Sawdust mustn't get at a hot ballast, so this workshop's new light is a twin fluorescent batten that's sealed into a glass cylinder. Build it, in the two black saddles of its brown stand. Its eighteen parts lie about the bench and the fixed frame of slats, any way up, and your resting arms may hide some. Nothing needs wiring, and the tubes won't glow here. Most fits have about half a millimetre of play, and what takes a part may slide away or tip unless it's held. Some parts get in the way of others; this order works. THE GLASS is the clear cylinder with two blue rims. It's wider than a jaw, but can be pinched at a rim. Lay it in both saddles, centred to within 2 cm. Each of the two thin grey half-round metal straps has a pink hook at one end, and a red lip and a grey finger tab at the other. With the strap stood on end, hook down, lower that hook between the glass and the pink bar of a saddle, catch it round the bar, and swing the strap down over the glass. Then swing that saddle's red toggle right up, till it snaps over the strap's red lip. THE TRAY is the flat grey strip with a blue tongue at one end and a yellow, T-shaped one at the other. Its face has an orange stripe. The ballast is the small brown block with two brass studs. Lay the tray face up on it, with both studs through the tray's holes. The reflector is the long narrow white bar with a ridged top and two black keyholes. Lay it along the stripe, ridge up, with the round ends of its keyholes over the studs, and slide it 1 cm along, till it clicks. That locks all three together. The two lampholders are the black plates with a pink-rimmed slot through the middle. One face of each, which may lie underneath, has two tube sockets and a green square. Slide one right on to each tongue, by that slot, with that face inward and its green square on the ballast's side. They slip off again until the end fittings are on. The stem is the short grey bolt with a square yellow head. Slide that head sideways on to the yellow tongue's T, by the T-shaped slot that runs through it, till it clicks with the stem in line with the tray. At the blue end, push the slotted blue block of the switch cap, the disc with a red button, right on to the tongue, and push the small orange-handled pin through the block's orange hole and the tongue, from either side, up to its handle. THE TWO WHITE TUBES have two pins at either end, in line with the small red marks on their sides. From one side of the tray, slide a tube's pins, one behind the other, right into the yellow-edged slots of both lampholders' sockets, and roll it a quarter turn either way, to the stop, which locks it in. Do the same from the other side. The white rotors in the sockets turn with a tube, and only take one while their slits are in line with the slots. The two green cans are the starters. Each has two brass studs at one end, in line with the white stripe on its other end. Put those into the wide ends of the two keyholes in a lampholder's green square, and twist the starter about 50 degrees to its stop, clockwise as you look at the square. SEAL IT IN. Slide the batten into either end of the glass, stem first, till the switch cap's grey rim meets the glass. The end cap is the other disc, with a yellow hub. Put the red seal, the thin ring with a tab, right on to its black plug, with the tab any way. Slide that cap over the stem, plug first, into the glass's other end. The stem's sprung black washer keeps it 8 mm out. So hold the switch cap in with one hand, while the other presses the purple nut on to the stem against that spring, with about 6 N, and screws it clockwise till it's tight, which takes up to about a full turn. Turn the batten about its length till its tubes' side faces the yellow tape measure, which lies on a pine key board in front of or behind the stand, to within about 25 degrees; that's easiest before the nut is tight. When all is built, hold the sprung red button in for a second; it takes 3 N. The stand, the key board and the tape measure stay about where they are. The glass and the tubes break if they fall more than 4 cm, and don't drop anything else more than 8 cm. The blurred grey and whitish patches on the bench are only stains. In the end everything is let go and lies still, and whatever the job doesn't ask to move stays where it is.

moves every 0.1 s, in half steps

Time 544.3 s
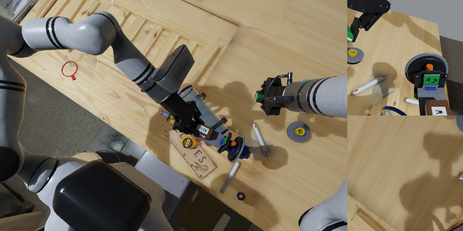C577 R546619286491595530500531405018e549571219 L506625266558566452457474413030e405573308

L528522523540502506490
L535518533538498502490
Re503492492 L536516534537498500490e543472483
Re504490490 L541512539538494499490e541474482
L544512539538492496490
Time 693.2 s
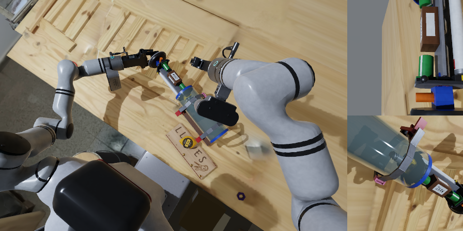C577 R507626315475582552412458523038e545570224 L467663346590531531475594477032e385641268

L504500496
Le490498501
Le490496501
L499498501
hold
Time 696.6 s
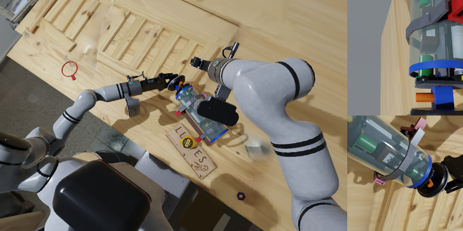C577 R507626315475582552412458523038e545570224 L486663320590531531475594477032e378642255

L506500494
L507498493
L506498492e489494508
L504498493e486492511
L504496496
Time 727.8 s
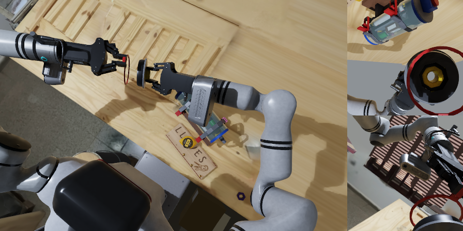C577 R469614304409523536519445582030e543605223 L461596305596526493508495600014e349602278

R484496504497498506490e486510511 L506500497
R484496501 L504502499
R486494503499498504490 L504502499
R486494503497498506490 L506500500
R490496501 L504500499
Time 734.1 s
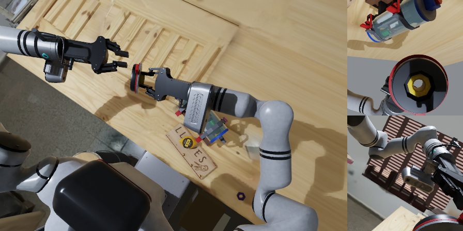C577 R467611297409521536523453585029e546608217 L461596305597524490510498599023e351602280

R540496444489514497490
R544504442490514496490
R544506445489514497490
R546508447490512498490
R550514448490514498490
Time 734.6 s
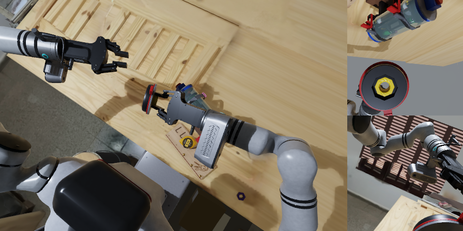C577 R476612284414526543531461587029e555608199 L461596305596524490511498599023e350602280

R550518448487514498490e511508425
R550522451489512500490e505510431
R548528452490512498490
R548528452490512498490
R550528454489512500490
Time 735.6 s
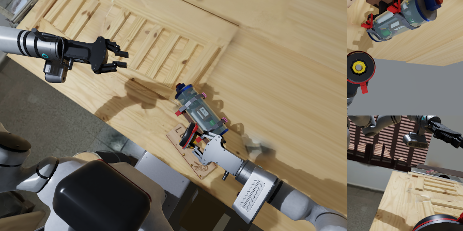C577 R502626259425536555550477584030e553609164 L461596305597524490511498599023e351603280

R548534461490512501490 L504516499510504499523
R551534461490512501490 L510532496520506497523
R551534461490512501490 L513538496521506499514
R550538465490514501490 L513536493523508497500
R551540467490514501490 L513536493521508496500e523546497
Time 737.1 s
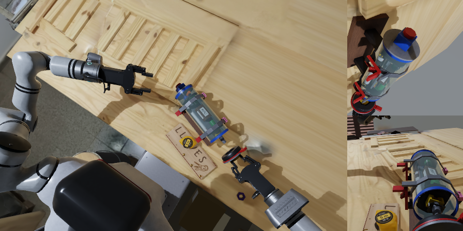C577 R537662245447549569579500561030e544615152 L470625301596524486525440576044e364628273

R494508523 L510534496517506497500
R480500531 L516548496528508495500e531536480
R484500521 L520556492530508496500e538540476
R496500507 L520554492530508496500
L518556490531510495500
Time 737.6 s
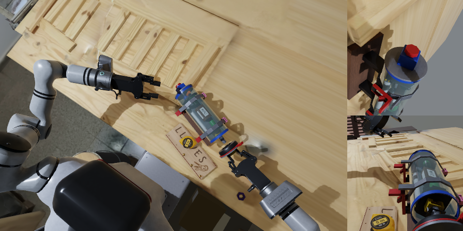C577 R535662249447549569579500561030e544617154 L474638299596524485528421554044e370635268

L517558492531510495500
L516552493526508495500
L514542494521506496500
L511534494517504497500
L506520497510502499500
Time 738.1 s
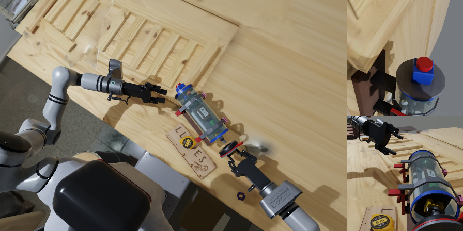C577 R535662249447549569579500561030e544617154 L477649298596523484527410534044e376639264

L504518499507502499500
L506518500510502499500
L506518497510502499500
L507514499510502499500
L506516500506502500500
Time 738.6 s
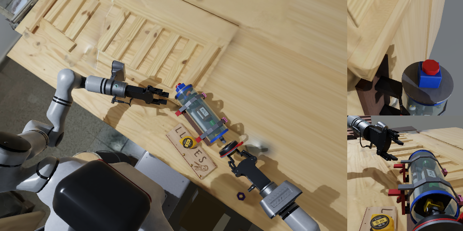C577 R535662249447549569579500561030e544617154 L478654297596523484526407526044e377640263

L504514501506502500500
L504512499507502499500
L504510499507502499500
L501506499
hold
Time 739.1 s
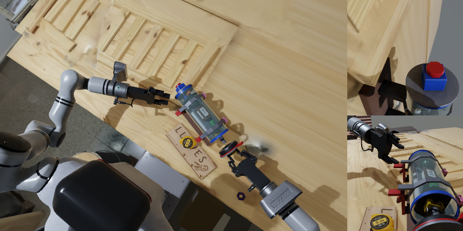C577 R535662249447549569579500561030e544617154 L479656297596523483526406521044e379641263

hold
hold
L511510523
L521518544
L525516554503500500500
L524510550
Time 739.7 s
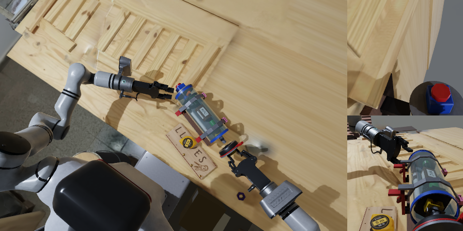C577 R535662249447549569579500561030e544617154 L483660305596523483526406520044e383640270

L515504533
L518504524
L521506524501500499500
L517502517
L517500509
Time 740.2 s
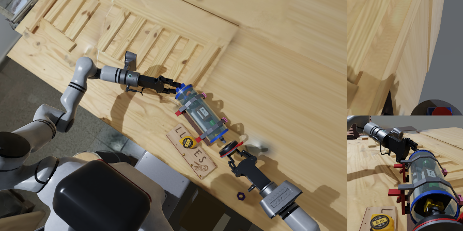C577 R535662249447549569579500561030e544617154 L487662310596523483526405520044e387638276

L518502504
L518504502
L510504502
L510502502
L511502500
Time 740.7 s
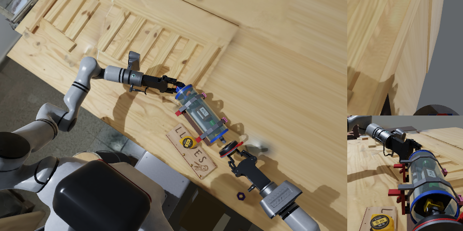C577 R535662249447549569579500561029e544617154 L490662310596523483526405520044e389638276

L513502499
L514504500
L511502500
L506500500500500500460
L501500501500500500460
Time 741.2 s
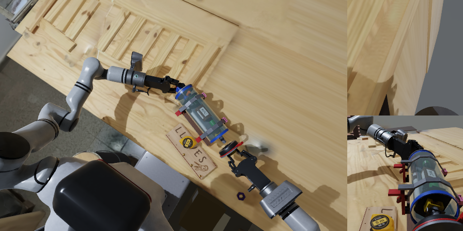C577 R535662249447549569579500561029e544617154 L492663310596522483525405520032e391638276

L501502501500500500469
L500502500500500500469
L500502500500500500469
hold
hold
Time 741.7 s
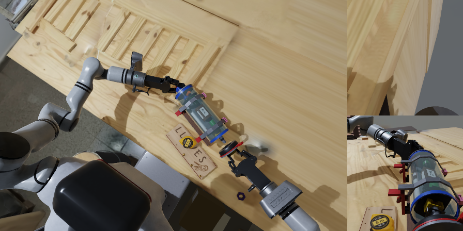C577 R535662249447549569579500561029e544617154 L492663310596522483525405520032e391638277

hold
hold
L500502500491500514490
L500502500483500525490
L500504500484504530490
L500504500481504530490
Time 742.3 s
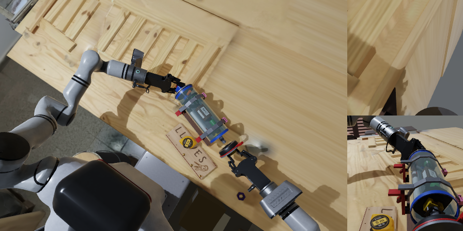C577 R535662249447549569579500561029e544617154 L492663310591535479540415533032e390634282

L499502499483502531490
L499502499484502530490
L499502499484504530490
L499502499481504530490
L499502499481504530490
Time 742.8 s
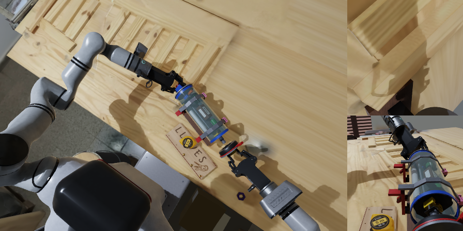C577 R535662249447549569579500561029e544617154 L492663310579553470561436547032e395624294

L497502497481502530490
L497502497481502530490
L497502497480504531490
L499502499490504518490
L500502497500502506490
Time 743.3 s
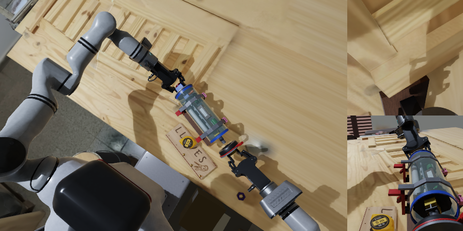C577 R535662249447549569579500561029e544617154 L492663310566564460573458554032e405614301

hold
hold
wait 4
L500502497
L500502494
L501502493
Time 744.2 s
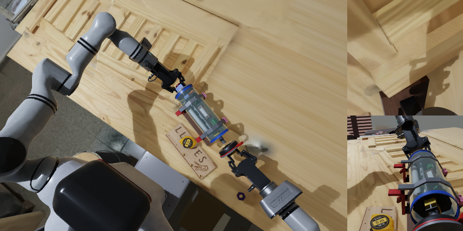C577 R535662249447549569579500561029e544617154 L492663310566564461573458554032e404614301

L503502492
L500500500
hold
L500498500
L497498500
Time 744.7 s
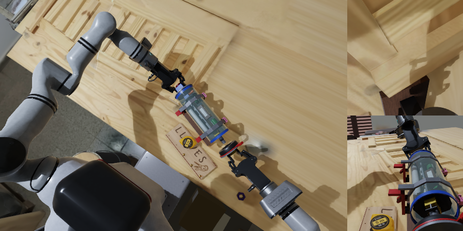C577 R535662249447549569579500561029e544617154 L492663310566564461573458554032e405614301

hold
R497500503
R496500507
R494500508503500500490
R494500508
R493500507
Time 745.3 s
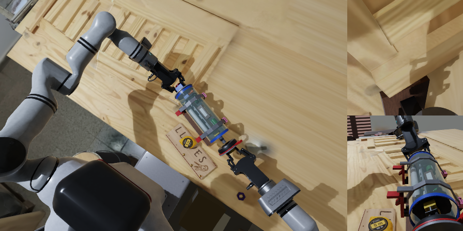C577 R534662251447548570579499561029e543617154 L492663310566564461573458554032e405614302

R493502507501500501490
R494502508
R494500508
R494500508
R493500507
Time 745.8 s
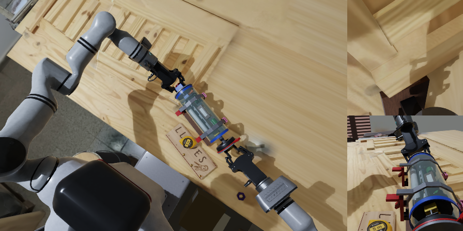C577 R532663253447548570580500561029e543618155 L492663310566564461573458554032e405614302

R493500507
R494498508
R493498510
R491500508
R493500507
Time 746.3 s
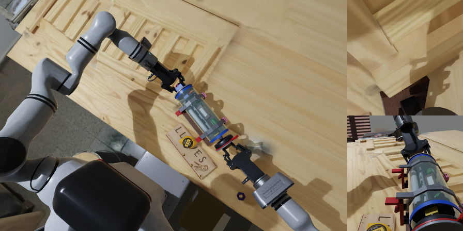C577 R531663255447548570580500561029e543619156 L491663310566564461573458554032e405614302

R494500508
R494498508
R494498508
R494498508
R493500507
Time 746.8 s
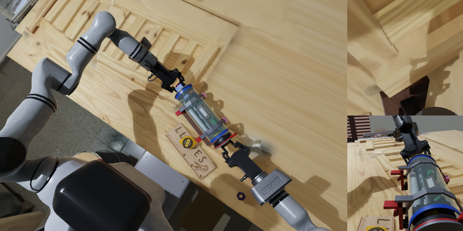C577 R530663257447548570580500561030e543619157 L491663310566564461573458554032e405614302

R493500507
R493498510
R493498510
R494498508
R493498507
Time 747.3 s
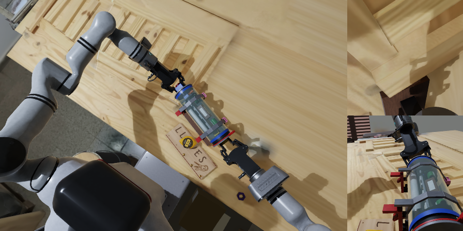C577 R528663259447548570580500561030e543620157 L491663310566564461573458554032e405614302

R493498507
R494500508
R494500508
R500500500
R500500500
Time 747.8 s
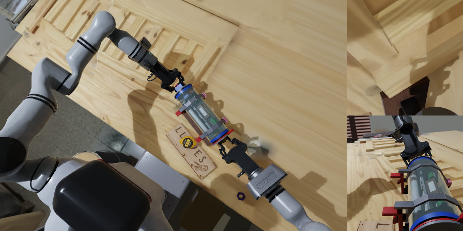C577 R528663260447548570579500561030e544620158 L491663310566564461573458554032e404614302

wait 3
R501498499
R501498499500500500514
R501500499500500500510
R501500499500500500507
hold
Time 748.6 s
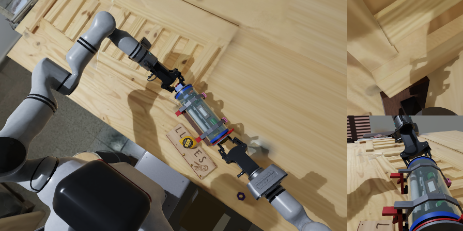C577 R528663260447548570579500561038e544620158 L491663310566564461573458554032e404614302

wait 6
R513488482
R526476466
R533484456496498490500
R527492454492494483500
R526500452488490473500
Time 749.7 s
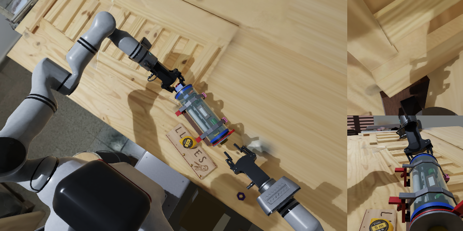C577 R533659252448552568578496563038e545615154 L491663310566564461573458554032e405614302

R526508452486488466500
R526510449486488466500
R527508451486486469500
R527508451483484469500
R526508452483484469500
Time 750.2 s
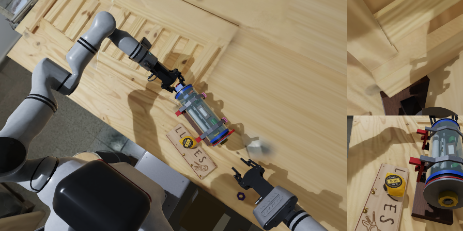C577 R539660239458573554566484573038e548603149 L491663310566564461573458554032e405614302

R526506452483484469500e507468496
R527506451482484470500e506470497
R524508451483482472500
R526506452483480472500
R526506452482480473500
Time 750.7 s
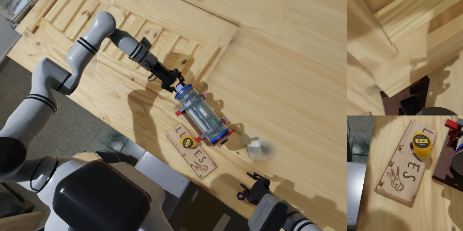C577 R546662226474590534547481586038e550593148 L491663310566564461573458554032e405614302

R526506452480480474500
R526506452479478476500
R526504452479478476500
R524502456480480477500
R520504463485484481500
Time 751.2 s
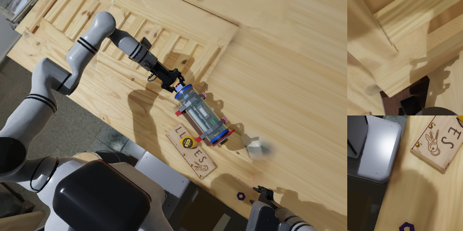C577 R552663214489598514527489596038e552585151 L491663310566564461573458554032e405614302

R517502472486486486500
R511502483492492491500
R510500490494494494500
R509502486493494493500
R509502486493492493500
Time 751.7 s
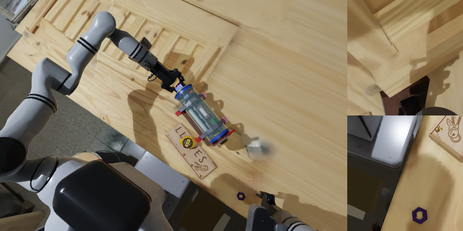C577 R554664209495600506519495598038e553583152 L491663310566564461573458554032e405614302

R509500486494492494500
R510500487494494494500
R507502487493494493500
R506502489493494493500
R504500493
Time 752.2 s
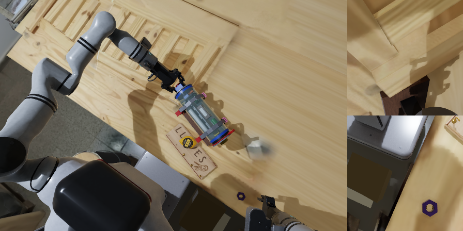C577 R556664206500600500513500599038e554582153 L491663310566564461573458554032e405614302

R504500499
hold
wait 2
R489526503
R473552507
R470546510
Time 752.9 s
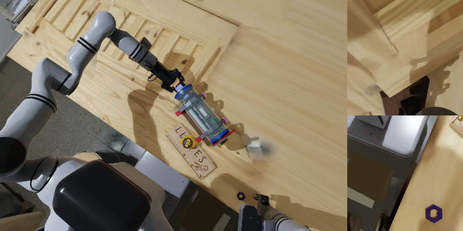C577 R553671206501600499514501599038e554586154 L491663310566564461573458554032e405614302

R472546511
R473552510501500501500
R473546510
R482538510
R486532508
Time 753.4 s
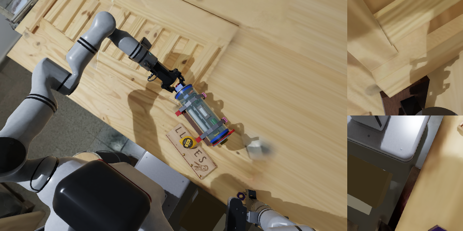C577 R548681207500600499514501599038e554594156 L491663310566564461573458554032e405614302

R489526506
R491522506
R494518503
R497516503
R499514501
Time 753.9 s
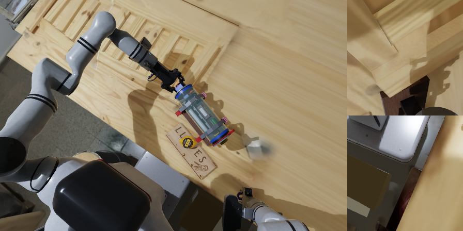C577 R547687208500600500513500599038e554599156 L491663310566564461573458554032e405614302

R497514500
R497514500
R499512501
R499506501503502500461
R499504501503502500461e494510494
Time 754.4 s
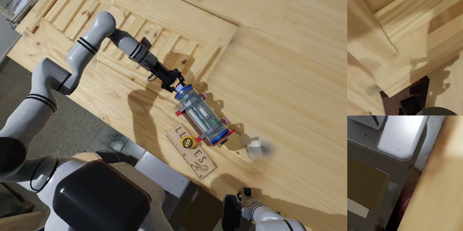C577 R547689208500600500514500599027e553600156 L491663310566564461573458554032e405614302

R499502501500500500473
R499500501500500500473
R499500501500500500473
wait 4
R497480503
R499458504503500503490
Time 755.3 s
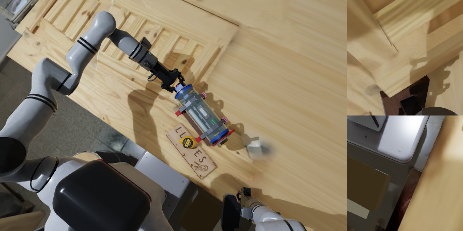C577 R546686208500600501514499599027e552600155 L491663310566564461573458554032e405614302

R503460517514496506490
R504474524521494510490
R501482530527494516490
R503486534530494516490
R500488534530494516490
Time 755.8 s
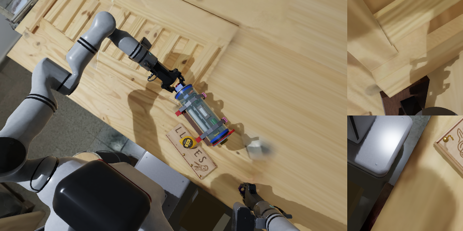C577 R547680217488597523506478597027e548597147 L491663310566564461573458554032e405614302

R498486538531494517490
R500486540534496517490
R500486540532496516490
R497486540532496516490
R497484542534496514490
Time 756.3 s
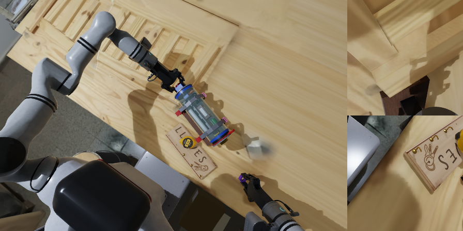C577 R547676227473583549503450587027e542604143 L491663310566564461573458554032e405614302

R498484541534496514490
R498484541534496514490
R498484544535496516490
R498482544537494514490
R498482544535496513490
